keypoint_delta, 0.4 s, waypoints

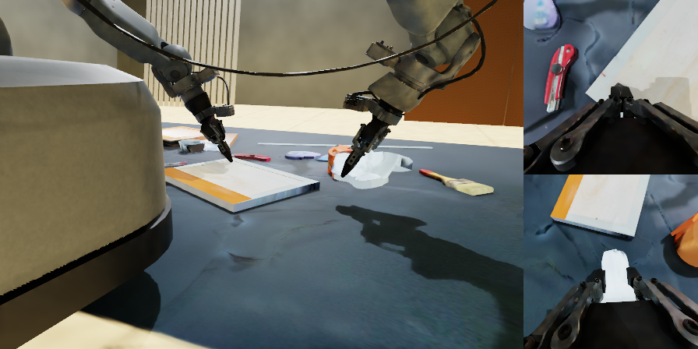R 174 201 776, -43 87 24, 51 1 86, 31. L -86 241 1060, 49 86 -11, -21 0 -98, 0. Camera 265, 0 26 97, 100 0 0

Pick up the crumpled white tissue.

R445497523517499534486498479 L498502499498502500498502500
